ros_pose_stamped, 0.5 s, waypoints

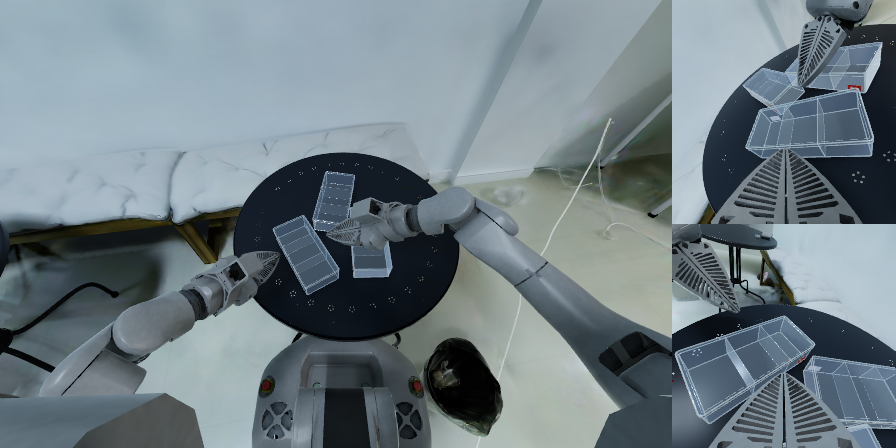R 461 31 78, 27 71 -65, 96 -15 23, 0. L 388 177 82, 71 -38 -59, -68 -59 -44, 0. Base. Head 0 54. Camera 48 24 685, 59 0 -80, 0 -100 1
right_pose: {position: {x: 0.4606, y: 0.0313, z: 0.0775}, orientation: {x: -0.658, y: -0.625, z: -0.379, w: 0.183}}
right_gripper: {position: 0.0000}
left_pose: {position: {x: 0.3884, y: 0.1767, z: 0.0819}, orientation: {x: -0.767, y: 0.454, z: -0.452, w: 0.018}}
left_gripper: {position: 0.0000}
base: {forward: 0.0000, left: 0.0000, turn_left: 0.000}
head: {pan: 0.000, tilt: 0.941}

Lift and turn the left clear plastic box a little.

right_pose: {position: {x: 0.4635, y: 0.0379, z: 0.0755}, orientation: {x: -0.650, y: -0.635, z: -0.374, w: 0.186}}
left_pose: {position: {x: 0.3896, y: 0.1760, z: 0.0774}, orientation: {x: -0.765, y: 0.463, z: -0.448, w: 0.019}}
base: {forward: -0.0001, left: 0.0001, turn_left: 0.000}
